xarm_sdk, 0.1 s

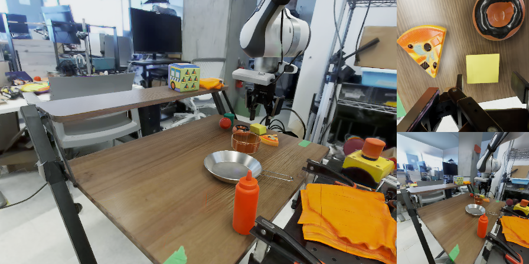R 588 -300 41, -1 -1 -100, 99 -15 -1, 62. Camera 256 412 292, 60 -70 -38, -74 -67 6
arm.set_servo_cartesian([587.9, -300.2, 41.3, -179.4, 1.0, 81.3])
arm.set_gripper_position(599)

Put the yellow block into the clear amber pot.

arm.set_servo_cartesian([584.8, -295.4, 40.5, -179.6, 0.2, 81.7])
arm.set_gripper_position(602)
